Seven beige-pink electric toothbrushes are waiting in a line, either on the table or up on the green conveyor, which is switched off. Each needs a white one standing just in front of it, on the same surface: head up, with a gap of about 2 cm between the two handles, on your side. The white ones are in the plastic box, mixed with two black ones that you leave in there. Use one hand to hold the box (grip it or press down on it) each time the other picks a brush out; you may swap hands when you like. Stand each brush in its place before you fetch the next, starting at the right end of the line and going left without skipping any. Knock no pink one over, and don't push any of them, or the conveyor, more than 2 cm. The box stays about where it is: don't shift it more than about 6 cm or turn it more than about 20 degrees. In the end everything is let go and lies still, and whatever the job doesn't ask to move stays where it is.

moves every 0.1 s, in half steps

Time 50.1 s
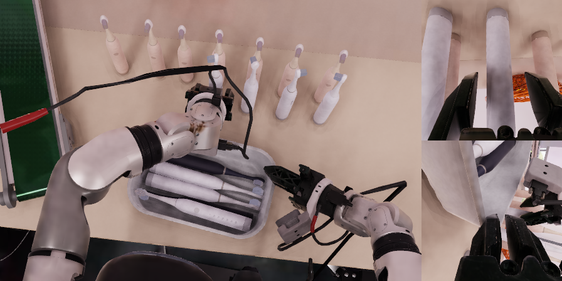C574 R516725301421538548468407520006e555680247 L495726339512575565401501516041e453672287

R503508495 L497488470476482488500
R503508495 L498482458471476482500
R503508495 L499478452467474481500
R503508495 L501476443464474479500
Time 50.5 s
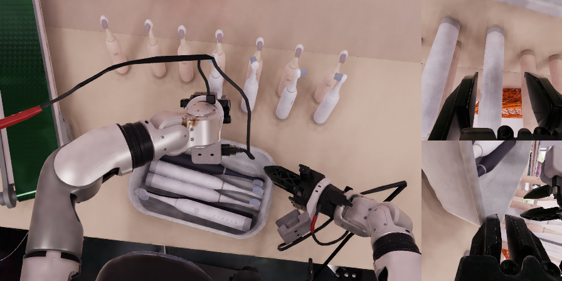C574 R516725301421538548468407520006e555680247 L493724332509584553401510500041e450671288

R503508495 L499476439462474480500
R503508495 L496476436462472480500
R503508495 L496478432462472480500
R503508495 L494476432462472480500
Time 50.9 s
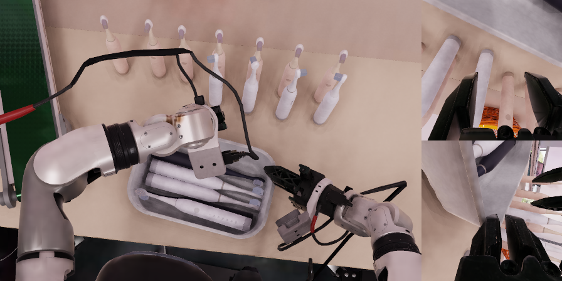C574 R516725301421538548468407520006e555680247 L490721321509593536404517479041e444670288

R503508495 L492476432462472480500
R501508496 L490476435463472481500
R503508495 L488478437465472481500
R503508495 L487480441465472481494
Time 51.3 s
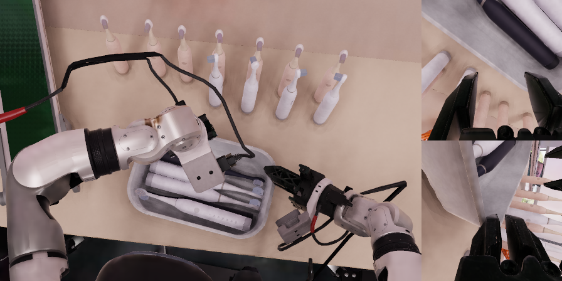C574 R516725301421538548468407520006e555680247 L487718311513598518411519458040e438670287

R501508496 L485482444465470481494
R501508496 L484482448465470483494e464484491
R503508495 L482484450465470483500e464482491
R501508496 L480492452465470483500
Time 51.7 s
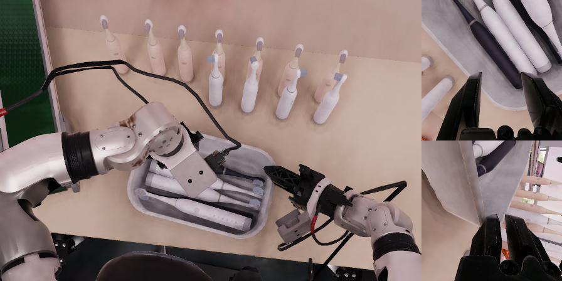C574 R516725301421538548468407520006e555680247 L483716303519598501423516438034e432669285

R501508496 L485498454465472483500
R503508495 L486496464467470483495
R501508496 L485496468467470483495
R501508496 L486500474467468483500e469498483
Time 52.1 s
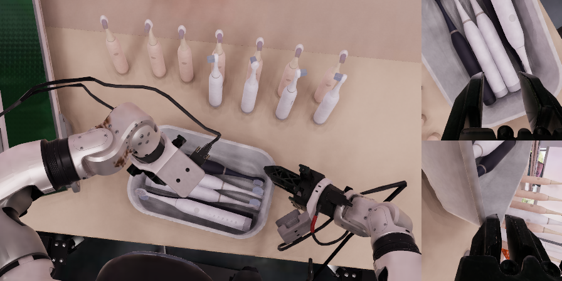C574 R516725301421538548468407520006e555680247 L479717296529595486438507422029e426671282

R503508495 L488500476469468483500e471498482
R503508495 L490506477467468483500
R503508495 L493508479469468485500
R503508495 L498500490480478487500
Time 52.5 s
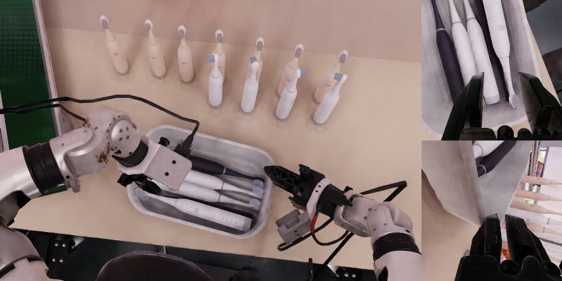C574 R516725301421538548468407520006e555680247 L476719293539589475454495411029e421672279

R503508495 L499498496482480489493
R503508495 L499502496480478487493
R503508495 L499502494482478489500
R503508495 L501502496482476489500
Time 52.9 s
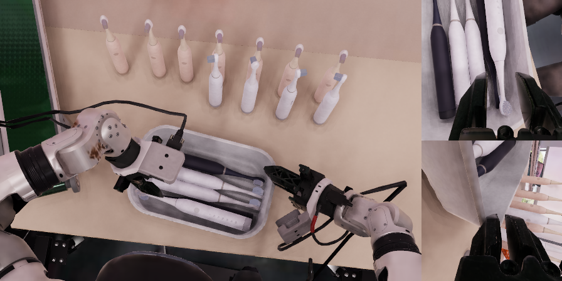C574 R516725301421538548468407520006e555680247 L476720292547583471465487407023e420674277

R501508496 L501504496480476487500
R501508496 L502502498482478489500
R501508496 L502498500489484492500
R501508496 L502494502495492495500
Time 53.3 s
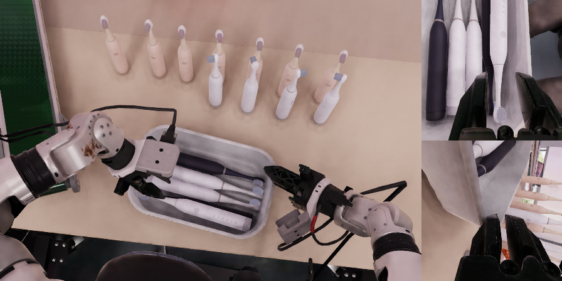C574 R516725301421538548468407520006e555680247 L476722291554579470476481405023e419676276

R501508496 L502496502497496496500
R501508496 L502494500
R501508496 L502494500
R503508495 L504494497
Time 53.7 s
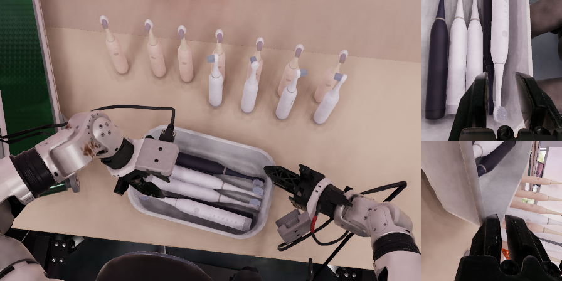C574 R516725301421538548468407520006e555680247 L476722292554579470477480405023e419676276

R501508496 L504494497
R503508495 L502496498
R503508495
R501508496
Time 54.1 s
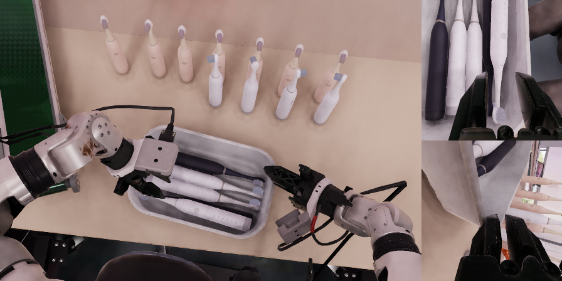C574 R516725301421538548468407520006e555680247 L476721292555578470477480405023e418676275

R503508495
R503508495
R503508495
R503508495
R503510495 L498516498504502501500
R504514497 L495532495510504502500
R503514495 L491552491517506503505
R503514495 L490566489519508505505
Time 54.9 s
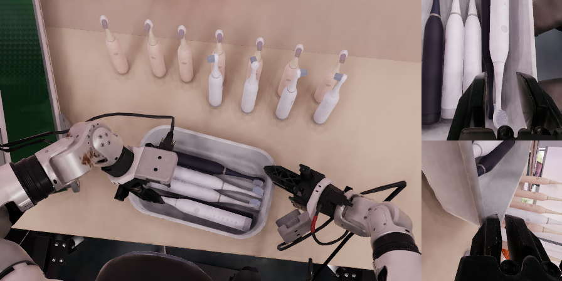C574 R516725302421537549469407519006e555680247 L475727290555580474475485404026e418678274

R503512495 L493562493515508504500
R503512495 L497552496510506502500
R501512496 L500536498
R501512496 L498522498
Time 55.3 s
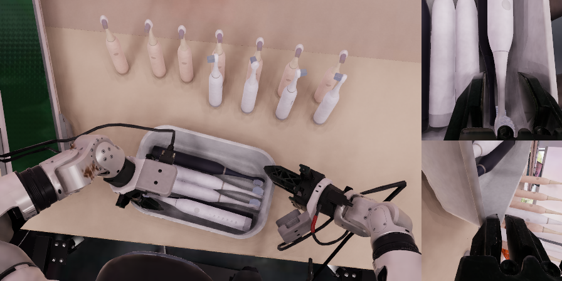C574 R516725302421537549469407519006e555680247 L475735289553581476473490404027e418681272

R501512496 L499512496
R501512496 L499508496
R501512496 L519506491
R503512495 L538506486
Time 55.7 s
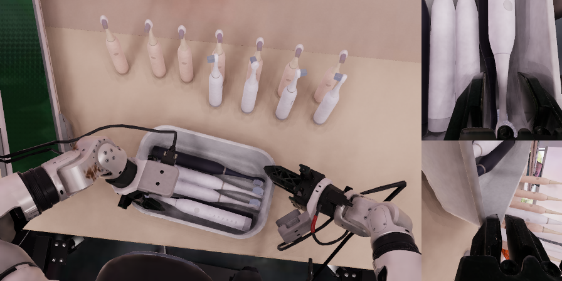C574 R516725302421537549469407519006e555680247 L477735289553581477473490404027e419682273

R503512495 L552504482
R501512496 L550504484
R503512495 L542504485
R501512496 L533504489
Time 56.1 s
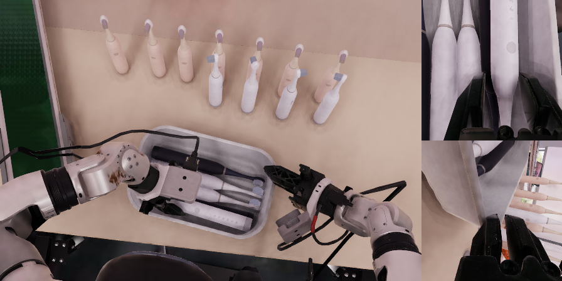C574 R516725302421537549469407519006e555680247 L485736287553582477473491404027e423685275

R503512495 L528504488
R503512495 L524504488
R503512495 L521502489
R503512495 L519502489
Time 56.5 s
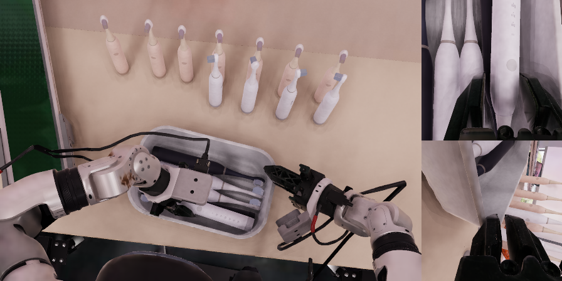C574 R516725302421537549469407519006e555680247 L489736287553582478474492404027e426686276

R503512495 L521502489
R503512495 L519502489
R503512495 L515502490
R503512495 L513502492
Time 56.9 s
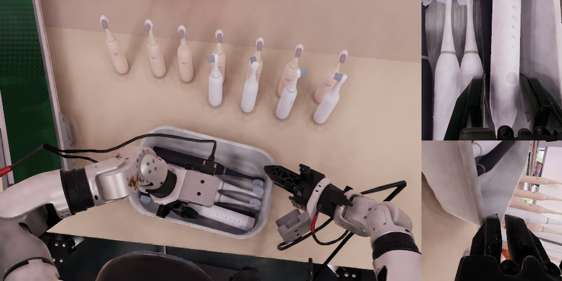C574 R516725302421537549469407519006e555680247 L491736286553582478474492404027e428687277

R503512495 L509502493498502500472
R503512495 L507502493498502500472
R501512496 L503502491498502500477
R503512495 L503502491498504500477
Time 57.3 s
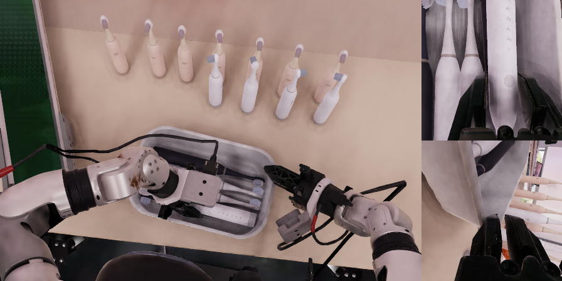C574 R516725302421537549469407519006e555680247 L492736286553582478474491404024e429687277

R503512495 L503502491498504500477
R503512495 L503502491
R501512496 L503502493
R501512496 L501502494
R503512493 L501502496
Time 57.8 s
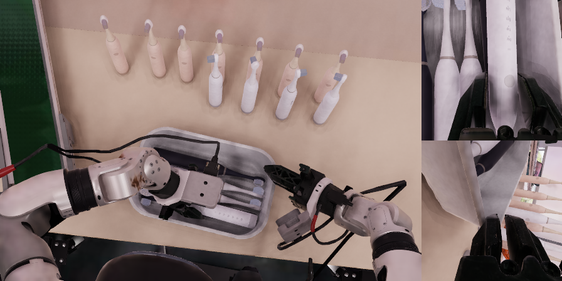C574 R516725302421537549469407519006e555680247 L492736285553582477473491404024e429687277

R503512493
R503512493
R501512494
R503512493
R503512493
R501512494
R503512493
R503512493
R501512494
R501512494 L498492502504502501490
R503512493 L499484506507504503490
R501512494 L500468514515510504490
R501512494 L502454526525514504490
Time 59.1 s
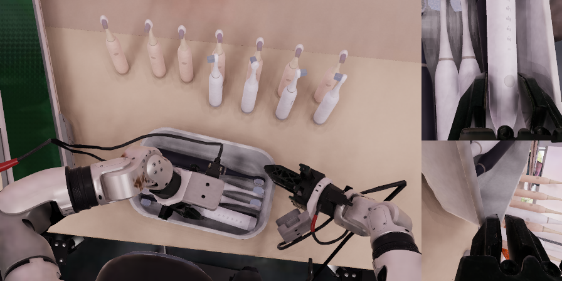C574 R516725302421537549469407519006e555680247 L492733285549584478469493405024e430685279

R501512494 L504440540535520505490
R501512494 L502434550539520506490
R501512494 L499430561542520508490
R501512494 L496428565542520508490
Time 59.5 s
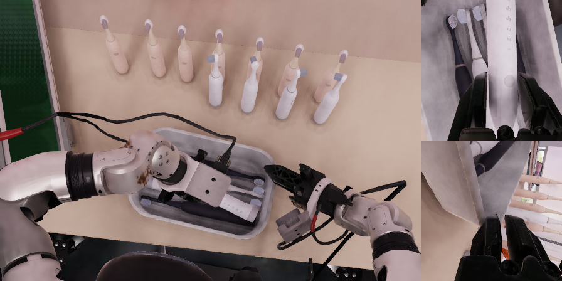C574 R516725302421537549469407519006e555680247 L492723292543590489455511411024e431676283

R501510494 L495426572542520508490
R501512494 L494426578542522508490
R501512494 L493430584542520510490
R501512494 L489434587542518512490
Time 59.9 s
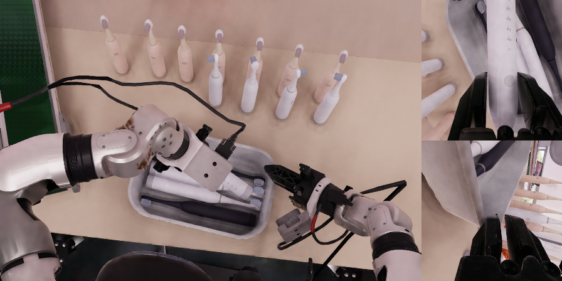C574 R516725302421537549469407519006e555680247 L491712303535594503441524423024e433667286

R501512494 L487440587542518512490
R501512494 L485444587542518512490
R501512494 L483452588542518512490
R501512494 L483456586542518512490
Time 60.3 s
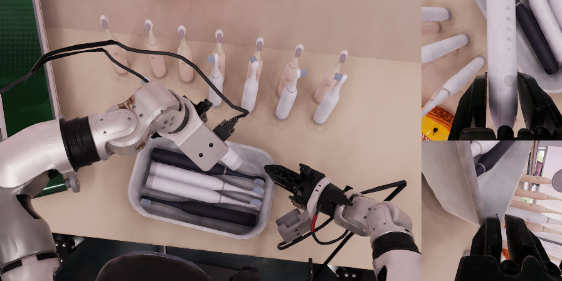C574 R516725302421537549469407519006e555680247 L488706316528594519429533438024e435661287

R501510494 L484466579543518514490
R501510494 L485472573543520516490
R501512494 L488480565545520515490
R501512494 L487484561545520515490
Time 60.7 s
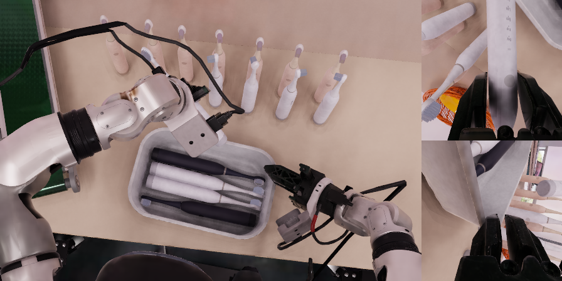C574 R516725302421537549469407519006e555680247 L485705326520591536418536456024e435660287

R501512494 L488490552543520516490
R501512494 L487494547543520516490
R501512494 L488500538543520518490
R501512494 L489506532541520518490
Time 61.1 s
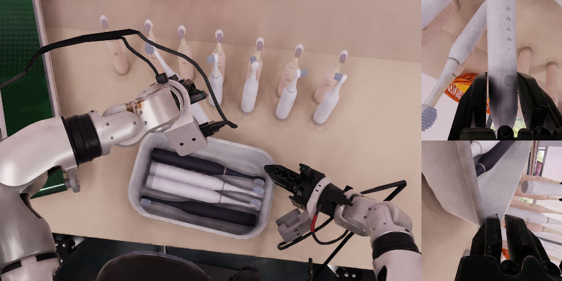C574 R516725302421537549469407519006e555680247 L482709331515584553409532475024e435661287

R501512494 L490510526540520520490
R501510494 L489512520542520520490
R501510494 L492512513542522520490
R501512494 L495510509540522520490
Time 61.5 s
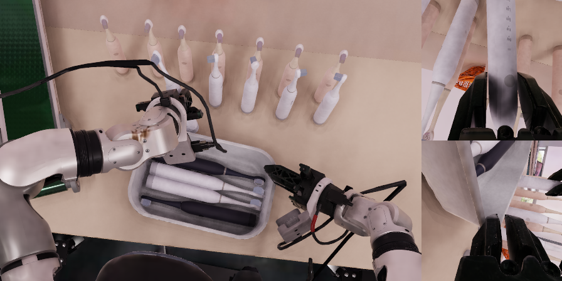C574 R516725302421537549469407519006e555680247 L479715332512574566403522493024e434664287

R501512494 L498496512528514512490
R501512494 L501494508526514510490
R501512494 L501496506524514512490
R501512494 L503498504526514512490
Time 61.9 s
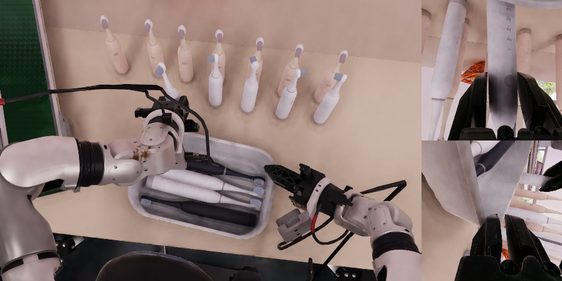C574 R516725302421537549469407519006e555680247 L478718332511567574401512504024e434666286

R501512494 L503490508519510507490
R501512494 L503488508517510505490
R501512494 L503492506517510507490
R501512494 L503494504520512509490e495514497
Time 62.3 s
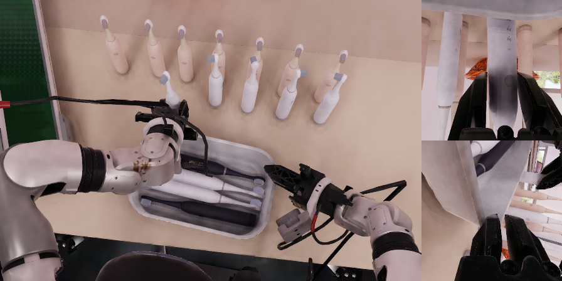C574 R516725302421537549469407519006e555680247 L478720331512562578401505511024e434668286

R501512494 L503492504517510507490
R501512494 L505486505517510505490
R501512494 L506480511514506502490
R501512494 L504484510508504499490
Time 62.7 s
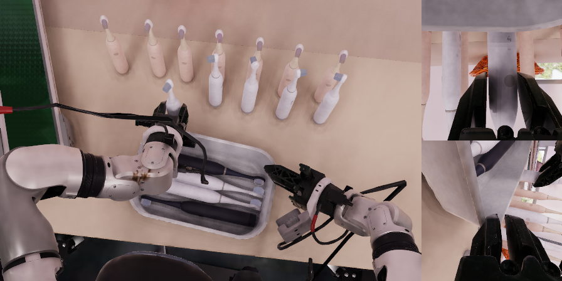C574 R516725302421537549469407519006e555680247 L478721330513558581401500516024e434670286

R501512494 L505486509506502497490
R501512494 L504484510506500497490
R501510494 L502484512506500497490
R501512494 L504484512506500497490
R501512494 L504486510
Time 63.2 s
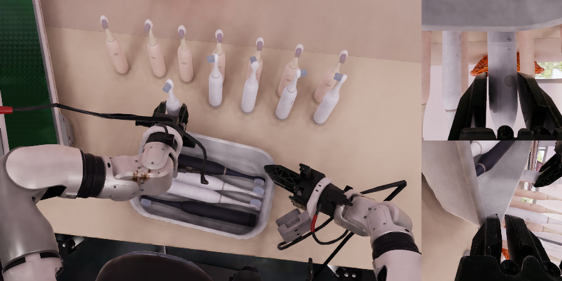C574 R516725302421537549469407519006e555680247 L478720330513557581401500516024e434670286

R501512494 L503486508
R501512494 L503490506
R501512494 L501494504
R501512494
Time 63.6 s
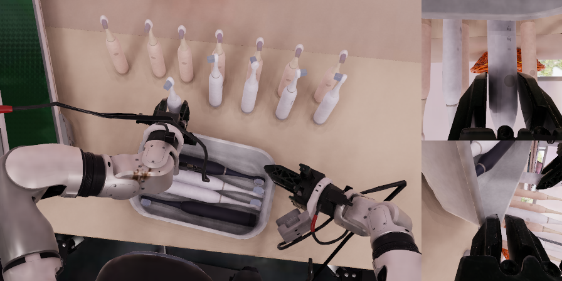C574 R516725302421537549469407519006e555680247 L479719331513556582401500516024e434670286

R501512494
R501510494
R501512494
R501512494 L502502510
R501512494 L503502518502500500490
R501512494 L506506538504502499490
R503512493 L512510551504502499490
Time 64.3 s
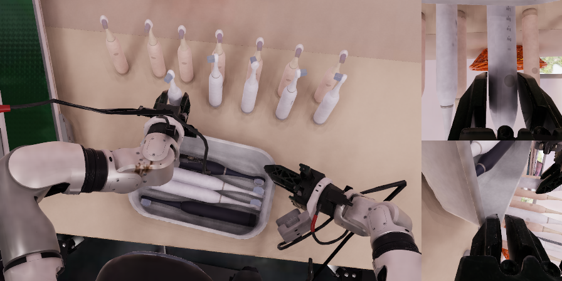C574 R516725302421537549469407519006e555680247 L479719336514554583401500516024e435670286

R501512494 L511512555
R501512494 L506514550502498502490
R503512493 L501514530
R501512494 L498514514
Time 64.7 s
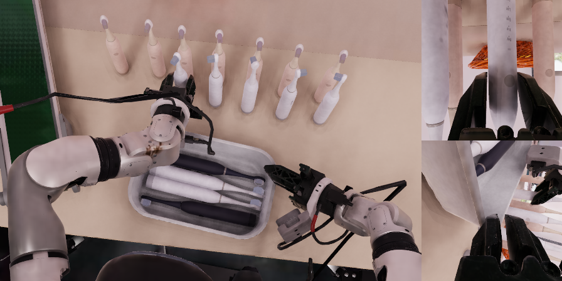C574 R516725302421537549469407519006e555680247 L481720343514551585401499516023e440672287

R501512494 L498514502
R501510494 L500514498
R501512494 L502510498496500501519
R501512494 L501510496496500501519
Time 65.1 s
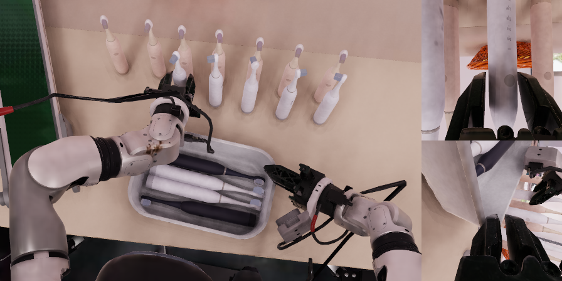C574 R516725302421537549469407519006e555680247 L480721344513551585401499516033e440672287

R503512493 L501510496496502501515
R503512493 L501508496
R503512493 L499508496
R503512493 L497506496
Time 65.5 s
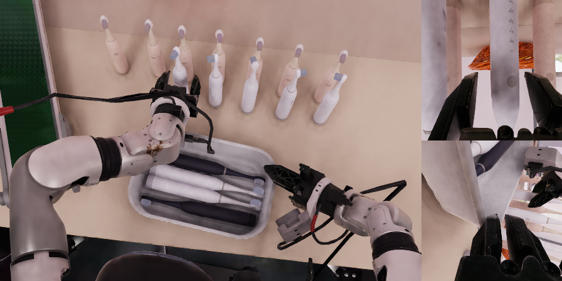C574 R516725302421537549469407519006e555680247 L481721344514552584401500517041e440672287

R503512493 L498506498
R503512493 L497504492496504503500
R503512493 L496502486497506505500
R503512493 L496498472491518509500
R503512493 L497486468490526512500
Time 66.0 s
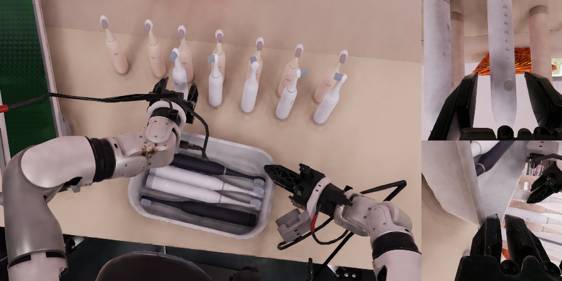C574 R516725302421537549469407519006e555680247 L479722341517556581403497523041e437670287

R503512493 L501482457488534516500
R503512493 L508486448485540519500
R503512493 L512488444485542521500
R503512493 L512488444485542521500
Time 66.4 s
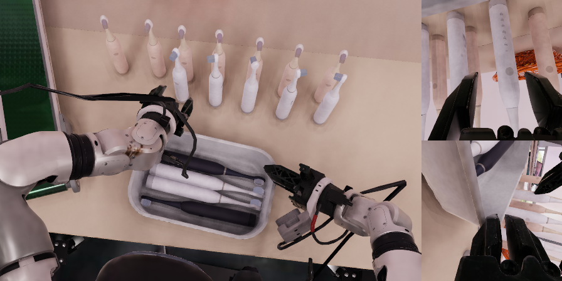C574 R516725302421537549469407519006e555680247 L480719333527565571411490544041e432662286

R503512493 L517492441485542521500
R503512493 L519492442487542518500
R503512493 L524496444487542518500
R503512493 L526496447487540520500
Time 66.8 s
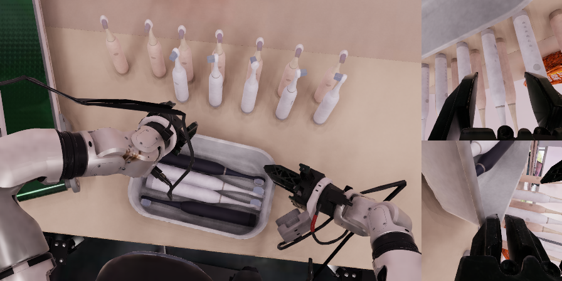C574 R516725302421537549469407519006e555680247 L483717323536575556426485566041e432656285

R503512493 L531498449487540520494
R503512493 L536502448487542520494
R503512493 L539508449487542520494
R503512493 L539510453489540520500
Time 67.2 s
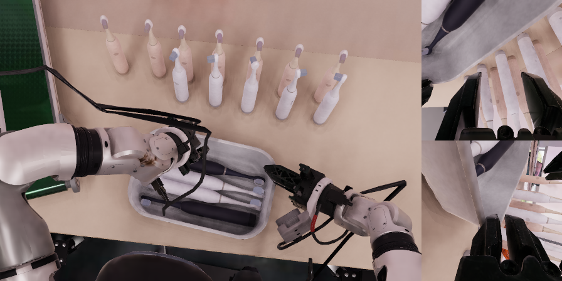C574 R516725302421537549469407519006e555680247 L490718313539583539449485584034e437652286

R503512493 L538512460491538520500
R503512493 L541514461491538520500
R503512493 L541516463493540519495
R503512493 L538518468493540519495e551506504
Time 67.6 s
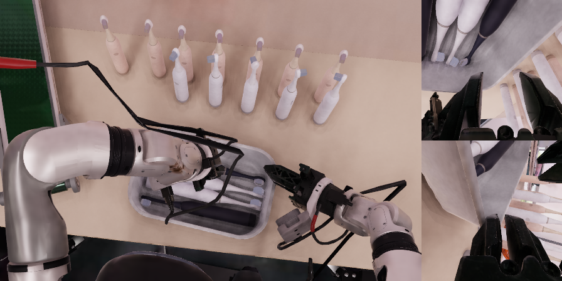C574 R516725302421537549469407519006e555680247 L497721304536590523474486595030e447650287

R503512493 L534520472495538519494
R503512493 L533518477495536517500
R503512493 L522512486498524510500
R503512493 L517508493500522510500
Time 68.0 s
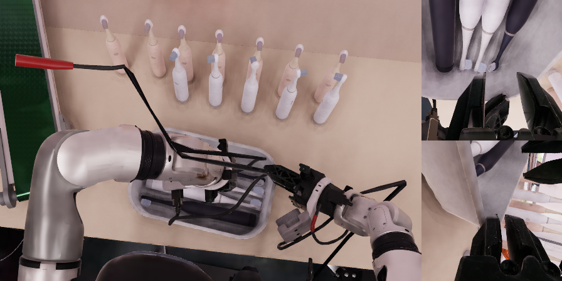C574 R516725302421537549469407519006e555680247 L502724299531594512495490599026e455652287

R503512493 L513510492500524512500
R503512493 L515512492500524512500
R503512493 L508508501501514508500
R503512493 L507506503501514508500
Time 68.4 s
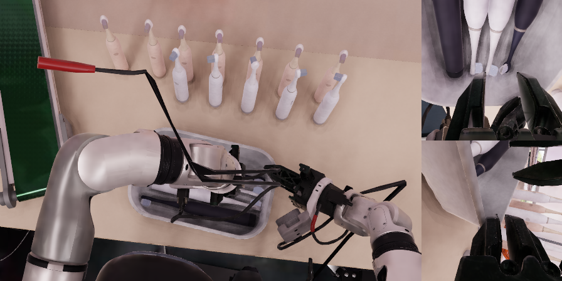C574 R516725302421537549469407519006e555680247 L505727296526596506508492599026e461653286

R503512493 L506506501501516508500
R503512493 L506506501502518510500
R503512493 L504506501501516508500
R503512493 L505506503501514508500
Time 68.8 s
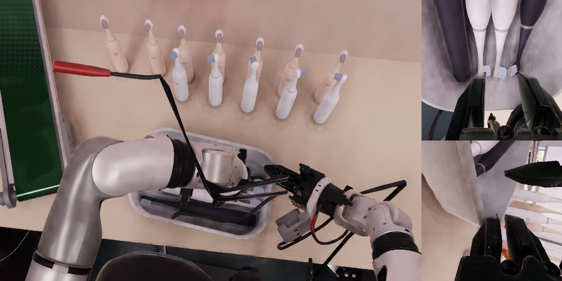C574 R516725302421537549469407519006e555680247 L506728294521598502519494598026e464653285

R503512493 L505506503501514506500
R503512493 L503502508503508504500
R503512493 L502498510
R503512493 L501498508
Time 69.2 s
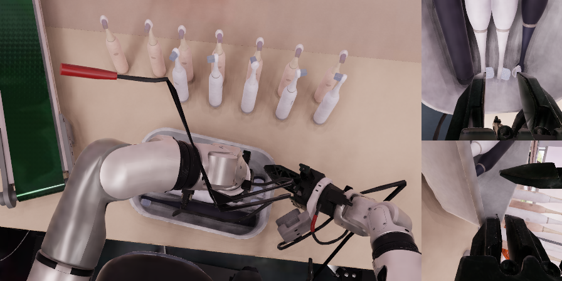C574 R516725302421537549469407519006e555680247 L506729294519598500523495597026e466654285

R503512493 L501498508
R503512493 L501498508
R503512493 L501498508
R503512493 L501498508
R503512493 L501498506
R503512493
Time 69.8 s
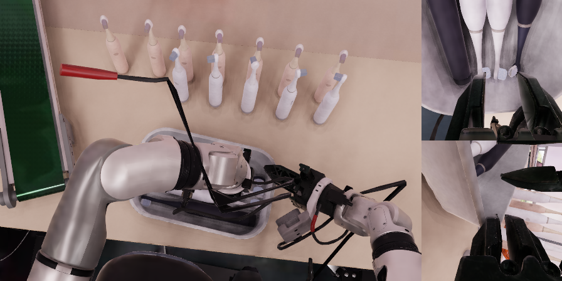C574 R516725302421537549469407519006e555680247 L506729295519598502523494597026e466654285

R503512493
R503512493
R503512493
R503512493
R503512493 L498514500500500500488
R503512493 L498526500500500498488
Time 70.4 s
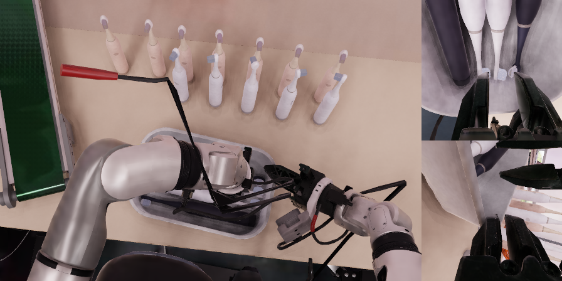C574 R516725302421537549469407519006e555680247 L506730295519598501523494597018e466655285

R503512493 L496544501500498498494
R503512493 L496554503
R503512493 L499550504
R503512493 L499542508
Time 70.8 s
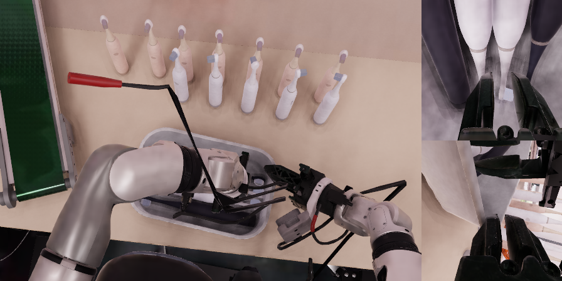C574 R516725302421537549469407519006e555680247 L506738295520598500523495597015e467661285

R503512493 L499526506
R503512493 L498516502
R503512493 L498508500
R503512493 L498506498e506496497
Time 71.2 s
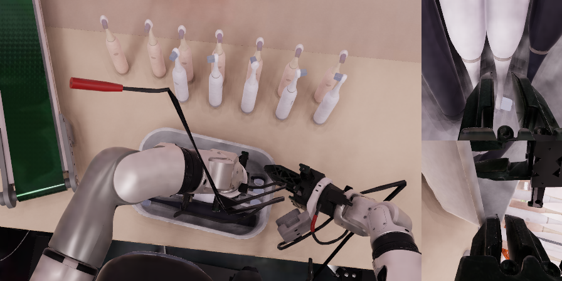C574 R516725302421537549469407519006e555680247 L506741296520598502523494597015e467663285

R503512493 L486506500498500502511e504490497
R503512493 L476504502499498506511
R503512493 L456506505500496516514
R503512493 L449504508503496522509
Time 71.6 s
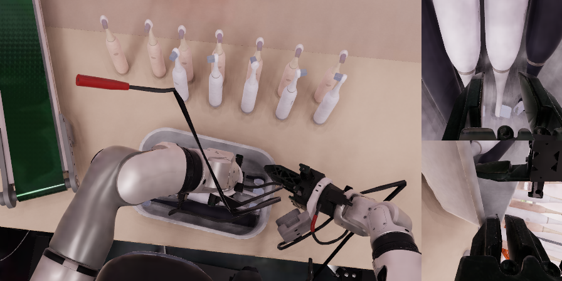C574 R516725302421537549469407519006e555680247 L502741297515599503524493597030e468661284

R503512493 L455504507503496520505
R503512493 L456506505501496520500
R503512493 L456506505501496520500
R503512493 L457506507503496522500
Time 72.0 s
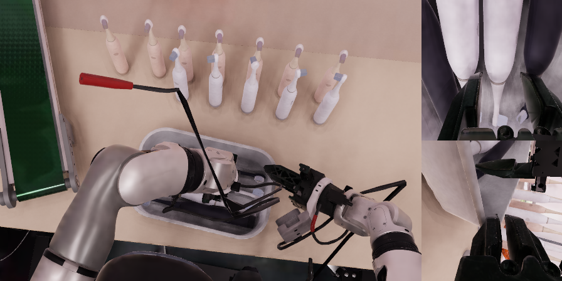C574 R516725302421537549469407519006e555680247 L499740298509599505525493597032e469660284

R503512493 L457508507503496520500
R503512493 L458508506501494518500
R503512493 L457508507501492522500
R503512493 L455510507504492526500
